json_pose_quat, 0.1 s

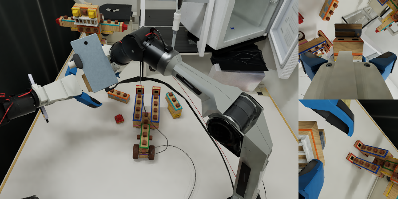R 410 109 227, 46 48 -75, 64 40 65, 28. L 383 141 210, 70 -64 -31, 65 41 64, 90. Camera -136 -16 705, 66 -5 -75, -3 -100 5
{"right": {"position": [0.410, 0.109, 0.227], "rotation": [0.103, 0.429, 0.830, 0.341], "gripper": 0.028}, "left": {"position": [0.383, 0.141, 0.210], "rotation": [0.586, 0.545, 0.600, 0.001], "gripper": 0.090}}

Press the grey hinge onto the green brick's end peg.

{"right": {"rotation": [0.103, 0.429, 0.830, 0.342], "gripper": 0.000}, "left": {"position": [0.387, 0.145, 0.208], "rotation": [0.584, 0.543, 0.603, 0.008], "gripper": 0.091}}
